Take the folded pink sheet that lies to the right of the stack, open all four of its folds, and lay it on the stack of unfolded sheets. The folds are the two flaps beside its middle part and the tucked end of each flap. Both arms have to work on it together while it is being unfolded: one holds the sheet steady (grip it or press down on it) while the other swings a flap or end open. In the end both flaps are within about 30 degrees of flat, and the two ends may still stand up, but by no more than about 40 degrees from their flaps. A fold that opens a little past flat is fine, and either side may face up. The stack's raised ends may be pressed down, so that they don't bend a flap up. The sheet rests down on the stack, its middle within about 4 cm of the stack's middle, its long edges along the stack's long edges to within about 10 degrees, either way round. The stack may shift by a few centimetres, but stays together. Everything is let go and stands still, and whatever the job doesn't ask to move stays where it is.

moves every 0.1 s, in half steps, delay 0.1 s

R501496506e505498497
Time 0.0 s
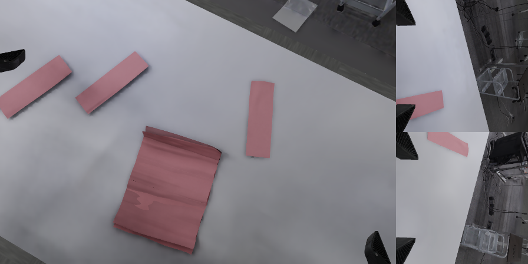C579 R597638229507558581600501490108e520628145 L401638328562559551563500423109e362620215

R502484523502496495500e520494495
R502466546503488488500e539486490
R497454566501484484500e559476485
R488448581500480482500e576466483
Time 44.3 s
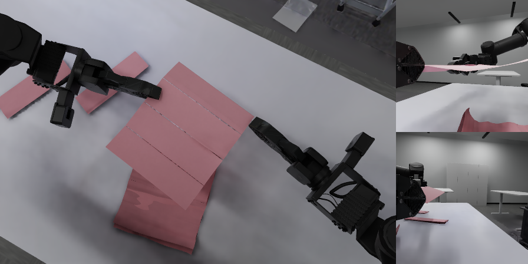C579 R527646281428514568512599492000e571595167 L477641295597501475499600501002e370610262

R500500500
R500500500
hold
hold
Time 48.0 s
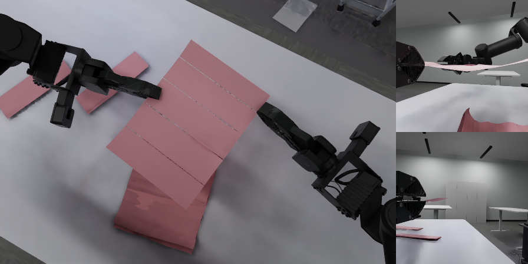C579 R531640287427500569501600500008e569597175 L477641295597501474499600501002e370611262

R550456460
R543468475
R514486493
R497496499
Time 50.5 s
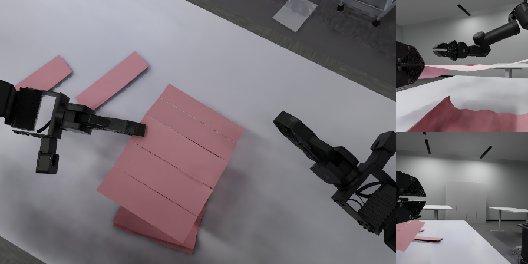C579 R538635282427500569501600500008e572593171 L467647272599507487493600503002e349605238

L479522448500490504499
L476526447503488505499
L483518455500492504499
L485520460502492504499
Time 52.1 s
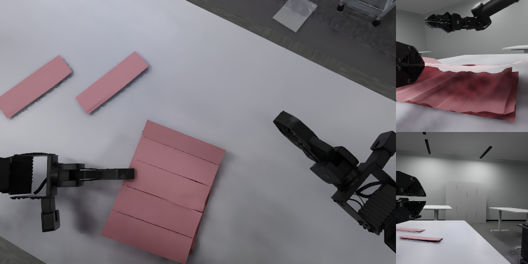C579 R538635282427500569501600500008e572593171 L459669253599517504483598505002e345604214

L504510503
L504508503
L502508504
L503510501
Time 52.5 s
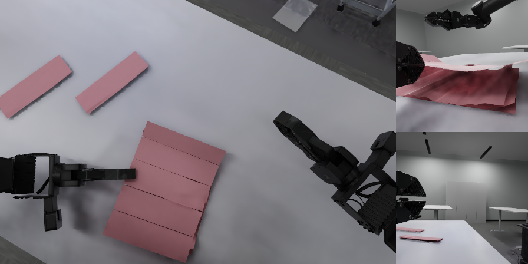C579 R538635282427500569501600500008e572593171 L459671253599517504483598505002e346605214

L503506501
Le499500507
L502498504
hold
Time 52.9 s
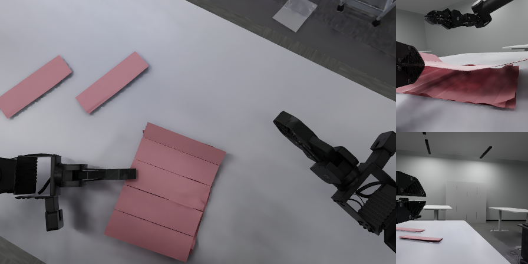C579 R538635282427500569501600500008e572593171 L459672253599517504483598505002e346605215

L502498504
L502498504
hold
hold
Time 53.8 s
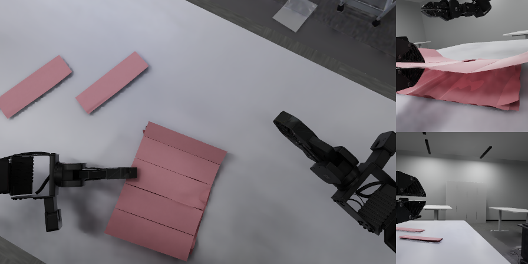C579 R538635282427500569501600500008e572593171 L460672254596529505470595509010e343602214

L495498498513500536510
L492500497510500535507
L485500501509502527507
L478500506507502519500
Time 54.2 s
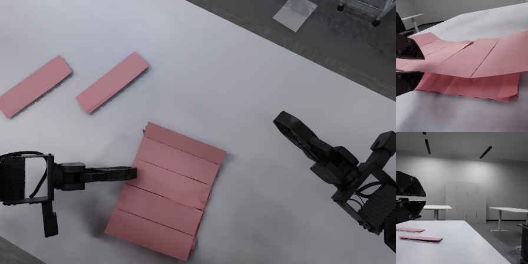C579 R538635282427500569501600500008e572593171 L458672254585552508448584516020e340596214

L467498509505500511500
L461492510
L452476512499500498500
L447460515497500495500
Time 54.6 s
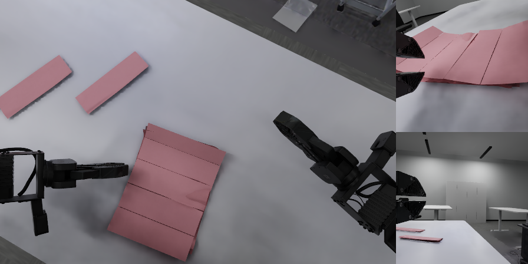C579 R538635282427500569501600500008e572593171 L452670256582556510443580519023e337590215

L446440513494502487500
L448428512493502481500e478432495
L467458509497500490500
L483494502
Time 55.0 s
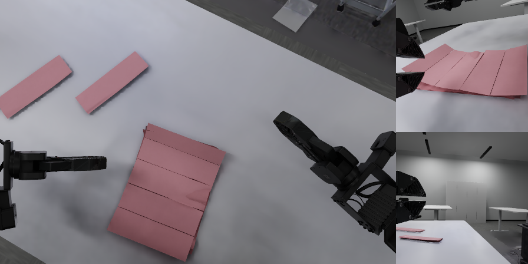C579 R538635282427500569501600500008e572593171 L442658259588547508453587516023e333579214

L496502497
hold
hold
hold
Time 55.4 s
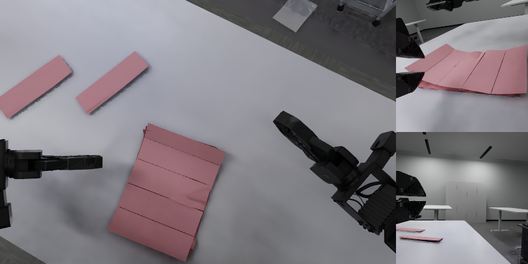C579 R538635282427500569501600500008e572593171 L442658259588547508452587516023e332578214

hold
hold
hold
hold
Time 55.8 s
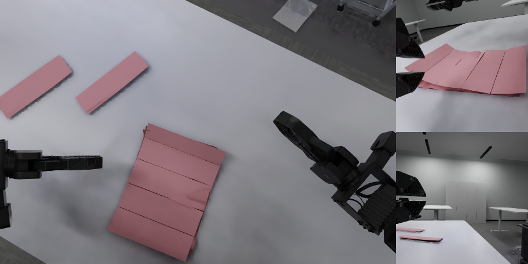C579 R538635282427500569501600500008e572593171 L442658259588547508452586516023e332578214

hold
hold
hold
hold
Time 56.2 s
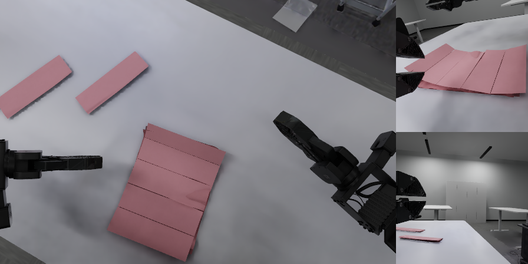C579 R538635282427500569501600500008e572593171 L442658259588547508452586516023e332578214

hold
hold
hold
hold
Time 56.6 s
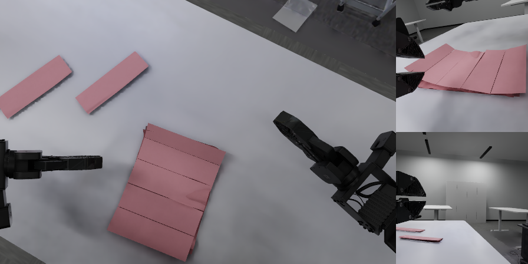C579 R538635282427500569501600500008e572593171 L442658259588547508452586516023e332578214

done
